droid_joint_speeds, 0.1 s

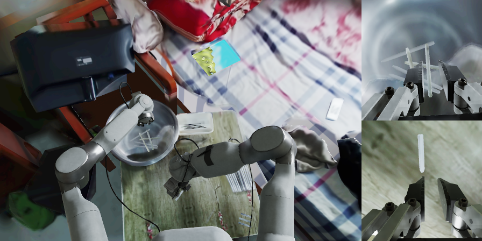R joints 29 75 -98 100 21 -30 -45, 343 0 76, 2 2 -100, 67 74 2, 19. L joints -16 -68 66 -57 -150 33 -62, 654 155 128, 16 5 -99, 27 -96 0, 18. Camera 75 16 1336, 44 -3 -90, -6 -100 0

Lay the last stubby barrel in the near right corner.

[0.00, 0.04, 0.00, 0.01, 0.01, 0.03, -0.04, 0.81, 0.00, 0.00, 0.00, 0.00, 0.00, 0.00, 0.00, 0.81]
